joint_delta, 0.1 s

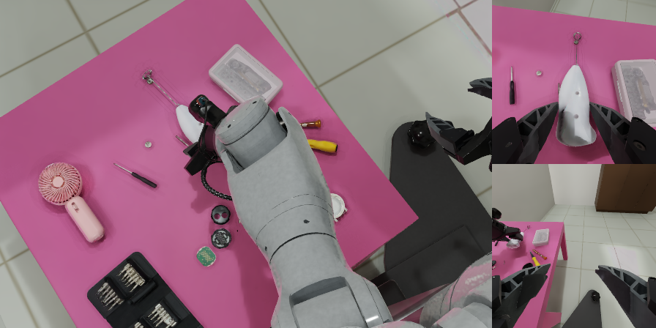R joints -138 -76 86 -108 9 2 -1, 253 -194 170, 80 14 -58, 15 -99 -3, 79. L joints 82 -97 -81 -53 -22 27 29, 425 130 31, 44 13 -89, 28 -96 0, 47. Camera 81 246 1133, 24 -13 -96, -48 -88 0

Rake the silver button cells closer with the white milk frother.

L534498504464502505508457
